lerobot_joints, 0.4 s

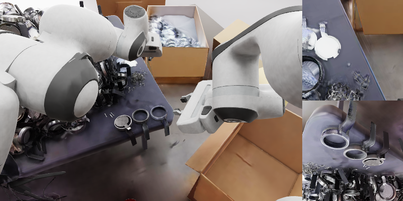R joints -52 -9 69 -153 111 135 84, 421 -116 185, 37 73 -57, -89 46 0, 44. L joints -29 52 12 -78 -3 146 24, 747 42 114, 32 1 -95, 1 -100 -1, 77. Camera 32 -32 696, 62 2 -78, 2 -100 -1
{"right_j1.pos": -52.0, "right_j2.pos": -8.7, "right_j3.pos": 68.8, "right_j4.pos": -153.4, "right_j5.pos": 110.7, "right_j6.pos": 134.7, "right_j7.pos": 83.6, "right_grip.pos": 57, "left_j1.pos": -29.2, "left_j2.pos": 52.1, "left_j3.pos": 12.0, "left_j4.pos": -78.2, "left_j5.pos": -3.5, "left_j6.pos": 146.5, "left_j7.pos": 23.6, "left_grip.pos": 99}

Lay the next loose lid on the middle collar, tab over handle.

{"right_j1.pos": -52.0, "right_j2.pos": -8.7, "right_j3.pos": 68.8, "right_j4.pos": -153.4, "right_j5.pos": 110.7, "right_j6.pos": 134.7, "right_j7.pos": 83.6, "right_grip.pos": 57, "left_j1.pos": -28.0, "left_j2.pos": 51.3, "left_j3.pos": 10.6, "left_j4.pos": -77.9, "left_j5.pos": -1.5, "left_j6.pos": 147.2, "left_j7.pos": 23.1, "left_grip.pos": 98}
